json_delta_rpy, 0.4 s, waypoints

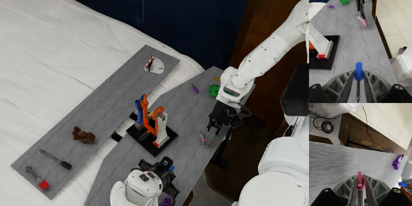R 241 -79 180, 0 70 -72, -25 69 67, 14. L 279 120 221, -2 -69 -72, -99 12 -9, 13. Camera 108 450 1038, 36 -52 -78, -82 -57 0

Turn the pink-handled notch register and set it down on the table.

{"right": {"position": {"x": 4.4, "y": -9.1, "z": -0.1}, "rotation": {"roll": -3.1, "pitch": 19.9, "yaw": -20.4}, "grip": 0.00}, "left": {"position": {"x": -1.0, "y": -88.6, "z": -42.3}, "rotation": {"roll": -19.9, "pitch": 6.2, "yaw": 4.0}, "grip": 0.00}}
